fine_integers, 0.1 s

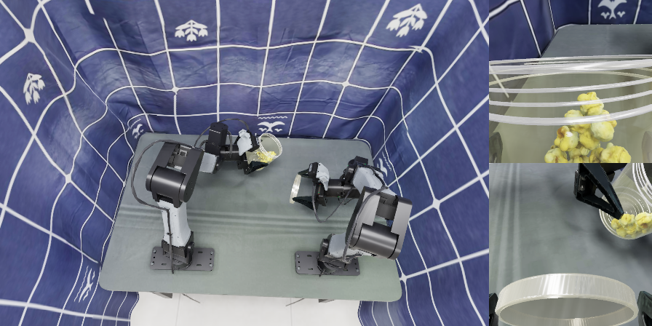R 217 -140 118, 22 88 -42, 97 -25 -1, 93. L 355 -16 102, 24 -92 -30, -97 -22 -9, 94. Camera -189 41 947, 51 0 -86, 3 -100 1
21737,-13955,11816,-17389,-13387,-11037,9334,35547,-1571,10175,15918,-13631,12667,9365

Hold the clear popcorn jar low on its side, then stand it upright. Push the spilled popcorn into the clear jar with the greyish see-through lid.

21718,-14055,11829,-17508,-13115,-11058,8322,35582,-1437,10343,15256,-13373,12012,8298
